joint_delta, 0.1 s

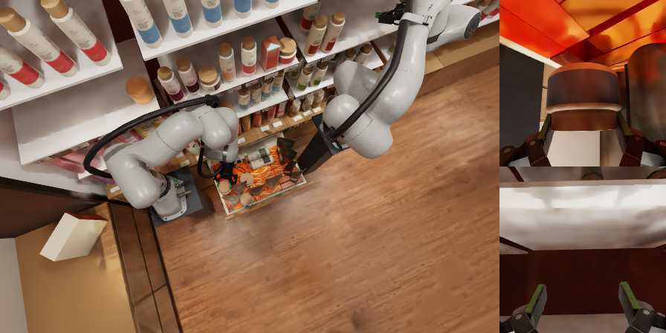R joints -55 -75 -17 -173 41 122 102, 246 -680 393, 85 0 -53, -1 100 -1, 91. L joints -75 72 -3 -116 -44 137 6, -48 214 -269, -63 44 -64, -57 -82 -1, 76. Camera -318 148 1120, 23 -9 -97, -38 -92 -1

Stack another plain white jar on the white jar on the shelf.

L484415510422525502491460
